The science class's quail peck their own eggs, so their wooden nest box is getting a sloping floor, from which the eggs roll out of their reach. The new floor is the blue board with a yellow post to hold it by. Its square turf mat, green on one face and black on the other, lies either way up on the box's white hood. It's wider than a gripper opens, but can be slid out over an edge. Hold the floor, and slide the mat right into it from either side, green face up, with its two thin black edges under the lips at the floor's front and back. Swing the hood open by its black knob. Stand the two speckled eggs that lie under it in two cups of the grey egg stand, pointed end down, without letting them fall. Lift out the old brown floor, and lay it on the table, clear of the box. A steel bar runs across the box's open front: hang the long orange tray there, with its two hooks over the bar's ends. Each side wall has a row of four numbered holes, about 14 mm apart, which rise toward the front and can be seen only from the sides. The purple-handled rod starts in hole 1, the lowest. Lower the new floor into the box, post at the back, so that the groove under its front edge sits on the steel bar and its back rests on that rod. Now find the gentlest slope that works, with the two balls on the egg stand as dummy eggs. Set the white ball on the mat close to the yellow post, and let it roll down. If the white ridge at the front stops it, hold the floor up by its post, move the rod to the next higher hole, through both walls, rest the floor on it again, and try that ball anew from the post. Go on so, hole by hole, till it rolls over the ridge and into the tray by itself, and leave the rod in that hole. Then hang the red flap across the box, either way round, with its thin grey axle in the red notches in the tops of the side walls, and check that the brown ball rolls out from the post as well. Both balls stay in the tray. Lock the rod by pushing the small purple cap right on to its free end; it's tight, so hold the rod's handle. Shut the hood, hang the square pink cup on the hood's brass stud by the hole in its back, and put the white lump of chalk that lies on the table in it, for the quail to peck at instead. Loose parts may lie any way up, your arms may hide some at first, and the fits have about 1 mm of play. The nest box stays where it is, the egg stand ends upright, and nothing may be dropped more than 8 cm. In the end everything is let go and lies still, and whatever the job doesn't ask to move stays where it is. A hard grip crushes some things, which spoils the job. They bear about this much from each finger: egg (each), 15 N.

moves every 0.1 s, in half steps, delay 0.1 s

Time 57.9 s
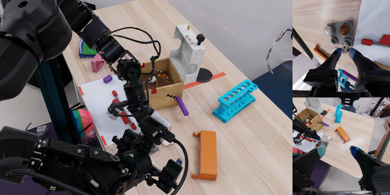C546 R509633343554559560575500434069e433579314 L497682392523590462467543584021e448613445

L497504496498500499511
L496502498500500500506
L496502500
hold
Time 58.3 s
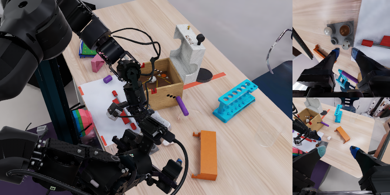C546 R509633343554559560575500434069e433579314 L496682392523590462467544583032e448613445

hold
hold
hold
hold
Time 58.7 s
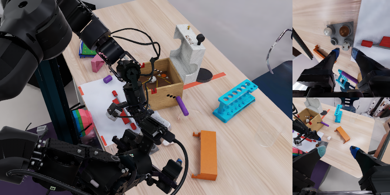C546 R509633343554559560575500434069e433579314 L496682392523590462467544584032e448613445

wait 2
R494520522493502506495 L495480511497496501500
R488538545487504514495 L487462523496494500500
R483536556488502516500 L490460526496494500500
R485534555487502514493e502526505 L489472533492486503500
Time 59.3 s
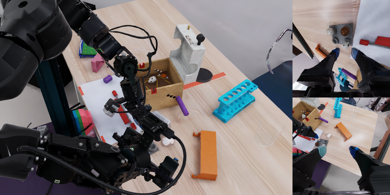C546 R508639347551566554573500432064e434580314 L494678393523589461465545582032e446614450

R485540557484504515493e505538509 L488478534488478503500
R490532555490504513500 L487486533489478504500
R490532555490502513493 L479492530488478507506
R489538557484502515494 L481488531484474506506
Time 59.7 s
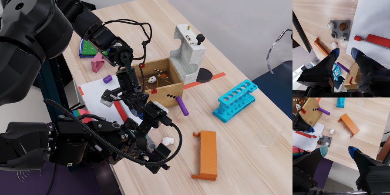C546 R505647356545577545570501429056e436585314 L492673399526587458455550574033e440615457

R487532556487500514500e534536507 L484490530487476505500
R489530557488502512493e536544512 L481492531488478507500
R491536558485506513493 L479490530486476507500
R490532555488502512500 L484490530487478505500
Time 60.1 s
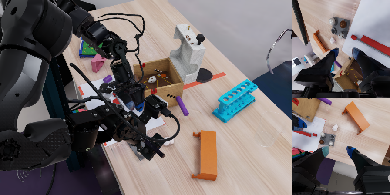C546 R502656366536587534568500426047e444592316 L489670404531583454442555560038e432616461

R494530555488500512494 L479492530486476507506
R492536556484504515494 L481488531486474507506
R493532554488504512500 L483490527489478506500
R493532557490504513493 L480492528487478505500
